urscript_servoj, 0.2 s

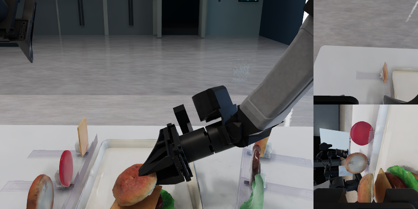R joints 35 101 41 24 -51 55, 202 27 91, -2 93 -36, 12 -36 -93, 19. L joints -1 76 88 -53 -1 -1, 338 301 296, 76 0 -65, 1 -100 0, 73. Camera -256 7 413, 94 -1 -35, -1 -100 0
servoj([0.6144, 1.7552, 0.7164, 0.4228, -0.8859, 0.9623]) # right
rq_move(191) # right
servoj([-0.0113, 1.3241, 1.5279, -0.9192, -0.0134, -0.0141]) # left
rq_move(3) # left

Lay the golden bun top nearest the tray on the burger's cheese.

servoj([0.6144, 1.7553, 0.7157, 0.4235, -0.8839, 0.9625]) # right
rq_move(109) # right
